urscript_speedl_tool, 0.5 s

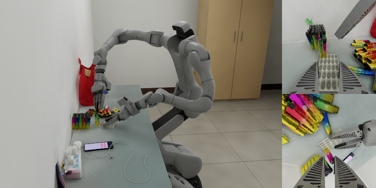R -276 726 1715, 1 78 -63, 78 -40 -48, 28. L -226 806 1672, -85 52 9, 11 0 99, 65. Base. Camera 826, 0 34 94, 100 0 0

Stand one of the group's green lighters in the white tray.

speedl(in_tool([0.001, -0.029, -0.056, 0.07, 0.24, 1.14]), a=5) # right
rq_move(196) # right
speedl(in_tool([0.000, 0.000, 0.000, 0.00, 0.00, 0.00]), a=5) # left
rq_move(125) # left
set_base([0.000, 0.000, 0.000])
